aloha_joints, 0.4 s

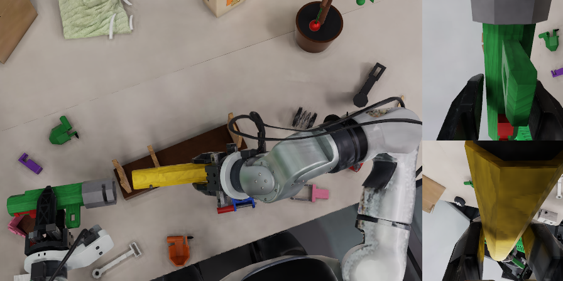R joints -98 -48 54 -29 -61 -69 32, 236 32 216, 40 51 -76, -92 20 -35, 30. L joints 20 48 44 -37 21 -9 -50, 268 253 216, 94 -15 -30, -29 7 -96, 30. Camera 66 65 940, 28 -10 -96, -33 -94 0
[0.345, 0.837, 0.772, -0.651, 0.373, -0.150, -0.879, 0.38, -1.702, -0.836, 0.937, -0.507, -1.063, -1.206, 0.553, 0.38]

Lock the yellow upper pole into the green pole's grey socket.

[0.345, 0.837, 0.772, -0.651, 0.373, -0.150, -0.879, 0.00, -1.808, -0.747, 1.049, -0.530, -0.964, -1.160, 0.755, 0.00]
